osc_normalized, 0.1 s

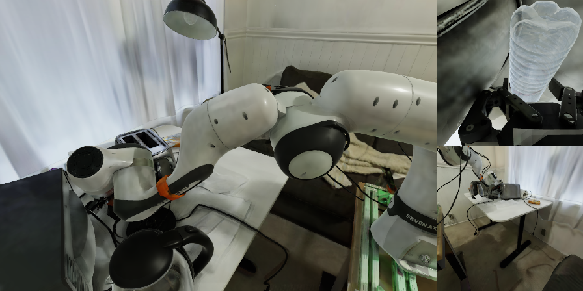R 820 292 29, 52 -31 -80, -3 92 -38, 76. Camera 223 560 552, 45 -73 -51, -85 -52 0

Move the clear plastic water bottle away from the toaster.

[0.000, 0.000, 0.000, -0.004, -0.002, 0.001, -0.70]
